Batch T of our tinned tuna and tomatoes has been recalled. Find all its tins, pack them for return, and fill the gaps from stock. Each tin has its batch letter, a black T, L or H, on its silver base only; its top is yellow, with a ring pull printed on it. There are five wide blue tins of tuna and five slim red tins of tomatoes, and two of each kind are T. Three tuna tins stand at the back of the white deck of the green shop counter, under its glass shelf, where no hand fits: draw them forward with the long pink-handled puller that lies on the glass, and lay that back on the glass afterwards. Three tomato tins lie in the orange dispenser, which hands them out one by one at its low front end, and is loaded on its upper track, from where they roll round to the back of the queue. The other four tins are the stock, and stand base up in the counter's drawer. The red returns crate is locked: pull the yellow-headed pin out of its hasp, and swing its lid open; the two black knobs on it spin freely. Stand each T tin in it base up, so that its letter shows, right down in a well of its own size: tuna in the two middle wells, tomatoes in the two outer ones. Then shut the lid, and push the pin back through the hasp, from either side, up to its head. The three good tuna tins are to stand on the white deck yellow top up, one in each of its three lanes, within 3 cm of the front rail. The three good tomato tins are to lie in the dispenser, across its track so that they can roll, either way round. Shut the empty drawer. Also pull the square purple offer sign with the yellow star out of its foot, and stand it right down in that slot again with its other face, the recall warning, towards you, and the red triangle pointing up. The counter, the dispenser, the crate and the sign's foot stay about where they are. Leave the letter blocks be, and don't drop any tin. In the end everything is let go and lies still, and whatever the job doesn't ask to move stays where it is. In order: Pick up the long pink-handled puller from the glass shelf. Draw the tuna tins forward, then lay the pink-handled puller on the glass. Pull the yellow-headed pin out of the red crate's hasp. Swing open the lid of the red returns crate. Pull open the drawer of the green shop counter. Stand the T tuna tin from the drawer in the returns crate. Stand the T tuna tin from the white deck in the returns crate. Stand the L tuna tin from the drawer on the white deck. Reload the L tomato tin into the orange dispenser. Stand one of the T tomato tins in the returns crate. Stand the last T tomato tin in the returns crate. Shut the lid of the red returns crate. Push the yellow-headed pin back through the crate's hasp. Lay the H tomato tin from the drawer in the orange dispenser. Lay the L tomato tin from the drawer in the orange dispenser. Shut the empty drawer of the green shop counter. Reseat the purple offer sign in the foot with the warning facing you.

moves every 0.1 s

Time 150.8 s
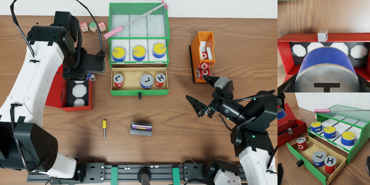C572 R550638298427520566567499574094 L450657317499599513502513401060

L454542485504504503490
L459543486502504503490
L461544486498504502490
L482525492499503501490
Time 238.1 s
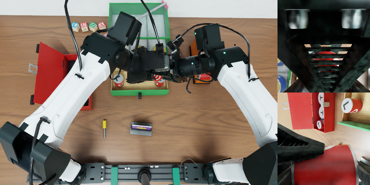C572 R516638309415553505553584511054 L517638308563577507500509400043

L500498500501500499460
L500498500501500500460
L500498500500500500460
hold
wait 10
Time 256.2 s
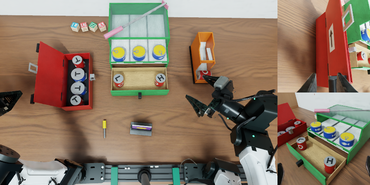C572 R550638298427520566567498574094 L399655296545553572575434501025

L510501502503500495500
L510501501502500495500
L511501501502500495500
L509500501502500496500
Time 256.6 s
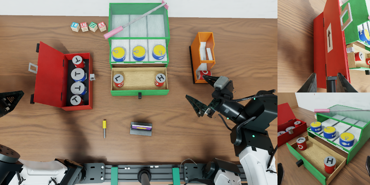C572 R550638298427520566567498574094 L400655297547551572573432501025

L505499501
L502498501
L501498500
hold
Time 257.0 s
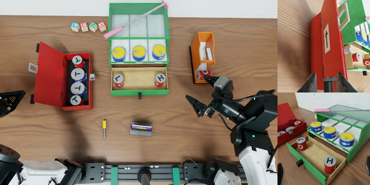C572 R550638298427520566567498574094 L401655297548549573572431500025

hold
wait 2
L507504497498500498500
L514510493496501496500
L517514492496501494500
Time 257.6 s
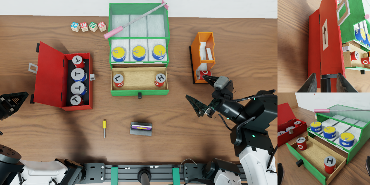C572 R550638298427520566567498574094 L404657296549549572569428501025

L516515491495500494500
L513513492496500495500
L511511493496500496500
L506507495498500498500
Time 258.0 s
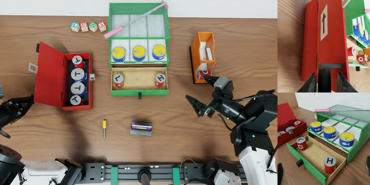C572 R550638298427520566567498574094 L409661293553548570564423504025

L503503497
hold
hold
hold
hold
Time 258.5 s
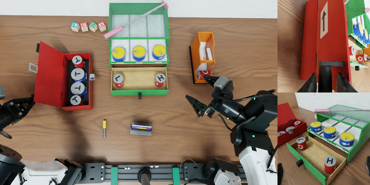C572 R550638298427520566567498574094 L410662293553548570564423504025

L499501499499501501476
L499501499499501501476
L499501500499500501487
L498501500500500501487
L499501499499500500487
hold
L505495499499501507490
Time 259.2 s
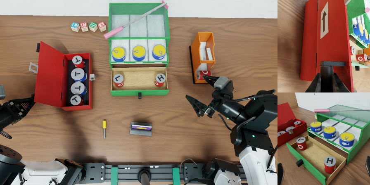C572 R550638298427520566567498574094 L410662293553548570564423504014

L510490498498501513490
L520486498497500515490
L525486499498499514490
L530489500498498513490
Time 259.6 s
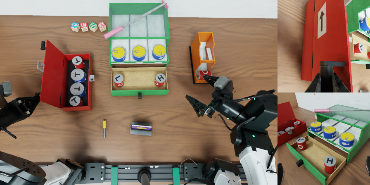C572 R550638298427520566567498574094 L414658293544558569577436504014

L534491501498497513490
L538495502498497513490
L538499503498497512490
L537504503498496511490
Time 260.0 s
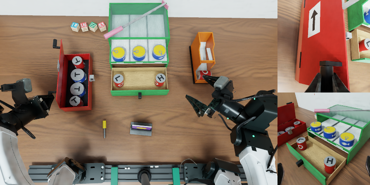C572 R550638298427520566567498574094 L428656294529567568590456505014

L536508503498496512490
L533513504499496513490
L530516504499495514490
L527519504500495515490
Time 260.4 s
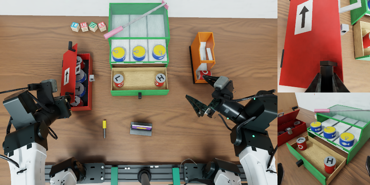C572 R550638298427520566567498574094 L439661294518572567595471505014

L523519505501495516490
L517522504499495514490
L513525504498495513490
L509524503498496511490
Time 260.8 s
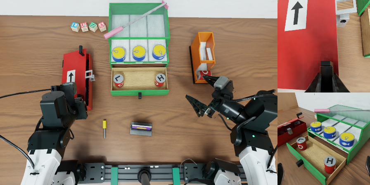C572 R550638298427520566567498574094 L447669295505575567599488506014

L506522503499496511490
L499519502498495511490
L495517502498494511490
L498512501499497506490
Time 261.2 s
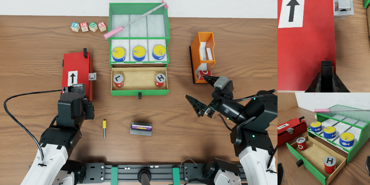C572 R550638298427520566567498574094 L450675296496575566600499507014

L503509500498500501490
L502505499
L502505499
L502505500
L502505500
L502505499
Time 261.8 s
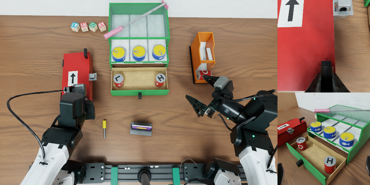C572 R550638298427520566567498574094 L451676296496575566600500507014

L501504499
L501504499
L500503499
L500502500
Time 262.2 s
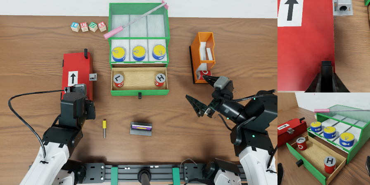C572 R550638298427520566567498574094 L451677296496576565600500507014

hold
hold
hold
hold
L499500500500500500515
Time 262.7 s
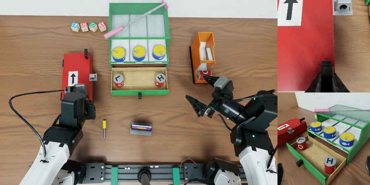C572 R550638298427520566567498574094 L451677296496576565600500507015

L500500499500500500515
L499500499500500500512
hold
L499487498505500499500
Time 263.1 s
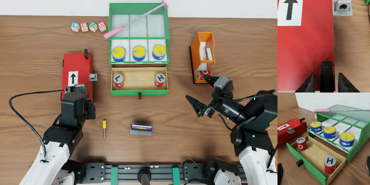C572 R550638298427520566567498574094 L451677296496576565600500507028

L499474497510500498500
L510448493508500495500
L520431487501502492500
L532445484489501490500
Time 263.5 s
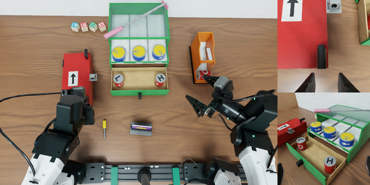C572 R550638298427520566567498574094 L453668289499578562600498505028

L540467481481500489500
L534524475476498492500
L527562475477496495500
L518565476482495497500
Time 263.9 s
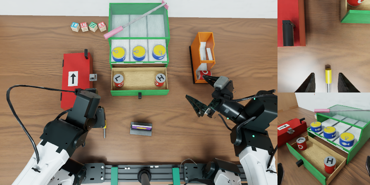C572 R550638298427520566567498574094 L465673281506591541600492503028

L513557475483495499500
L508529487491496498500
L504512495496497498500
L502503498
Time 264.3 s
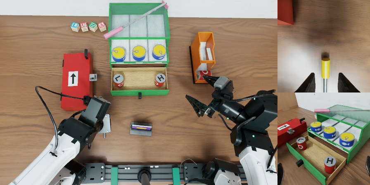C572 R550638298427520566567498574094 L467683277506595530599492507028

L502502499
L501502499
L501502499
L500501499
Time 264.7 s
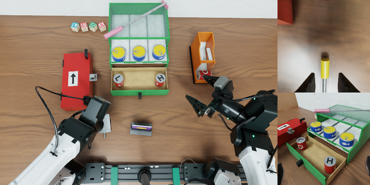C572 R550638298427520566567498574094 L468683277506595530599492508028

L500501499
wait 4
L501512500497502502500
L502523499493503505500
L500528497490503506500
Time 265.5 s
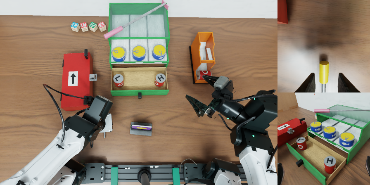C572 R550638298427520566567498574094 L468688277504597525600494507028

L499526497491502506500
L499520499494502504500
L499517499495502503500
L499510499497502502500
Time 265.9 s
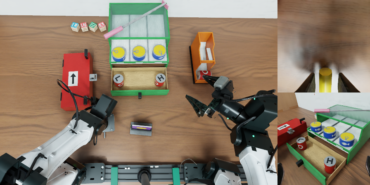C572 R550638298427520566567498574094 L468696276500598517600499507028

L499504499
hold
hold
hold
L499500501500501501473
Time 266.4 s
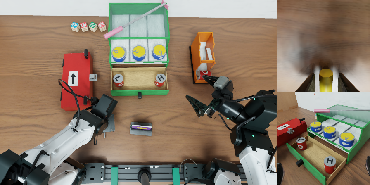C572 R550638298427520566567498574094 L468696276500599517600499507028

L499500501500501501472
L499500501500501501488
L499500501500501501488
L499500501500501501488
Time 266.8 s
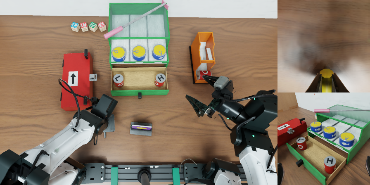C572 R550638298427520566567498574094 L468696276500599517600499506013

hold
L500483502506500497490
L500466503511500495490
L496448522512499495490
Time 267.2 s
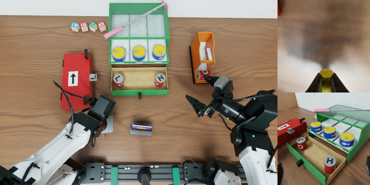C572 R550638298427520566567498574094 L468691275501598520600497505013

L492442540509499497490
L489443562505500499490
L489447572503501499490
L487461575499502500490
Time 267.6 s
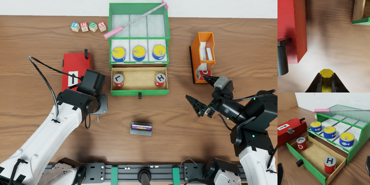C572 R550638298427520566567498574094 L463675293499598522600499508013

L487469577498503500490
L486478579499503499490
L486484580499502499490
L484491579499502498490
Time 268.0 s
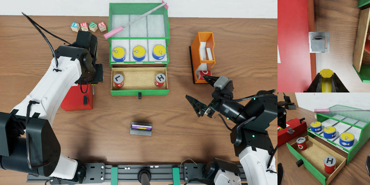C572 R550638298427520566567498574094 L458671319498599516600501507013

L483496580499501498490
L480492569
L479486559502501498490
L493491534503500498490
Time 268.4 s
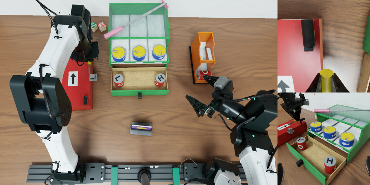C572 R550638298427520566567498574094 L452671340497599512600502506013

L508502516503500497490
L511504504501499497490
L509503501
L507503500
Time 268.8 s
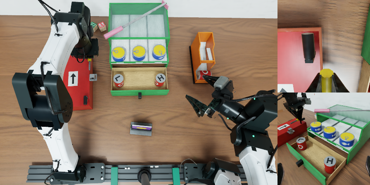C572 R550638298427520566567498574094 L453672342498599514600501505013

L505502500
L505502500
L505501500
L504501500
L503501500
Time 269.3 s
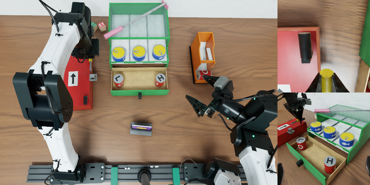C572 R550638298427520566567498574094 L454672342499599513600500506013

hold
hold
hold
hold
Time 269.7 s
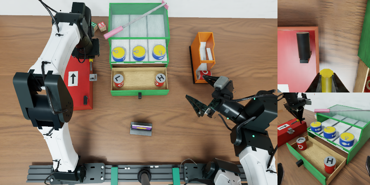C572 R550638298427520566567498574094 L454672342500599513600499507013

hold
L500509500498500500490
L500519500495500500490
L500523500495500500490
L500520501496500500490
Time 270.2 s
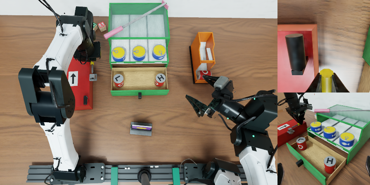C572 R550638298427520566567498574094 L454679342500600508600500507013

L500507502
L500500502
L500497503
L500497503
L500497503
L500497502
L500497503
L500497502
L500497503
L500497503
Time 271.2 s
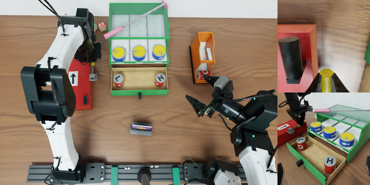C572 R550638298427520566567498574094 L454680342500600507600500507013

L500497502
L499498501
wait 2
L499500498
L500501496
L500501496
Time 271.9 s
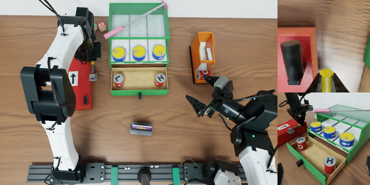C572 R550638298427520566567498574094 L454680343500600508600499507013

L499501494
L499502493
L499502493
L499502493
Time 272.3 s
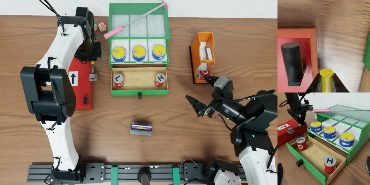C572 R550638298427520566567498574094 L454680343500600508600499507013

L499502492
L499499494
L500496497
L500495499
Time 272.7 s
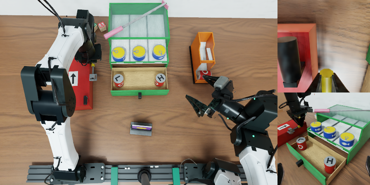C572 R550638298427520566567498574094 L454682341500600506600500507013

L500495500
L500495501
L500495501
L500497501
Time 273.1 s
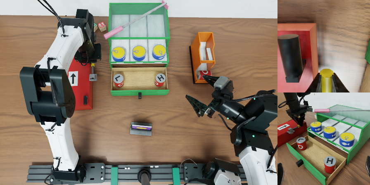C572 R550638298427520566567498574094 L454680341500600507600500507013

hold
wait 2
L500500498
L500500495
L500500493
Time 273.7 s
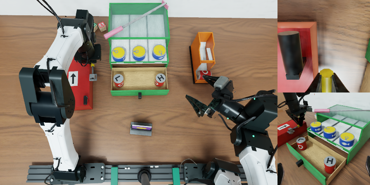C572 R550638298427520566567498574094 L454680340500600507600500507013

L501500493
L501500496
L501500498
hold
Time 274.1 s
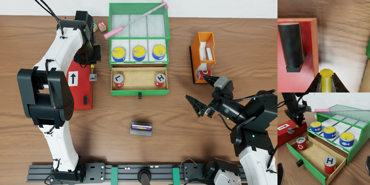C572 R550638298427520566567498574094 L454680339500600507600499507013

hold
L501501494
L502501489
L502500486
L502501486499500501490
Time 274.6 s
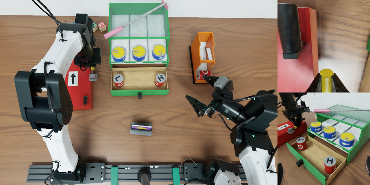C572 R550638298427520566567498574094 L454680335500600507600499507013

L502500487
L501500488
L501500489
L501500489
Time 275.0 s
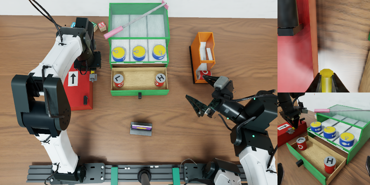C572 R550638298427520566567498574094 L455680331500600507600499507013

L501500493
L501500497
hold
hold
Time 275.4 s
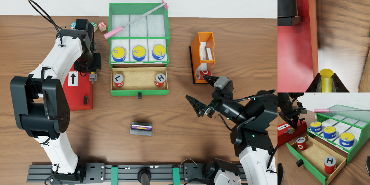C572 R550638298427520566567498574094 L455680330500600507600499507013

R495502516501496492473 L500500499500500501514
R490504533502492484473 L501500499500500501512
R481515548502484476487 L501500499499500500509
R476527553503478471500
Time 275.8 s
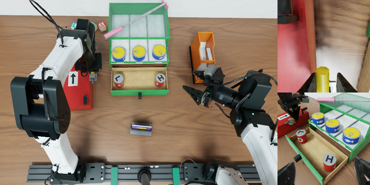C572 R545643308423535553557499582067 L456680330500600507600499507024

R471539549505473471500 L498481497503500500500
R470545544507469472500 L497459494507500500500
R469551535507466475500 L496446496518503493500
R468553531508464478500 L495445498527507486500
